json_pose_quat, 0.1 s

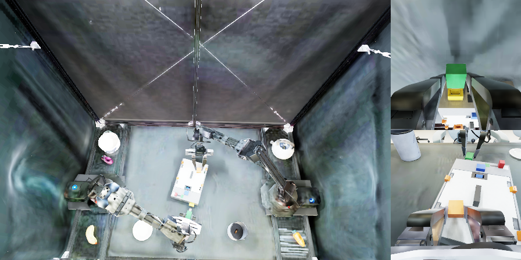R 132 -30 70, -85 0 -53, 0 100 0, 24. L -110 20 41, 43 -11 -90, 25 97 0, 24. Camera -227 6 1251, 45 -1 -89, 2 -100 2
{"right": {"position": [0.132, -0.030, 0.070], "rotation": [0.486, -0.001, -0.874, 0.002], "gripper": 0.024}, "left": {"position": [-0.110, 0.020, 0.041], "rotation": [0.224, 0.121, 0.967, -0.029], "gripper": 0.024}}

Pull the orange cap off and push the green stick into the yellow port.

{"right": {"position": [0.132, -0.031, 0.064], "rotation": [0.483, -0.005, -0.876, 0.006], "gripper": 0.008}, "left": {"position": [-0.099, 0.017, 0.042], "rotation": [0.224, 0.119, 0.967, -0.029], "gripper": 0.010}}
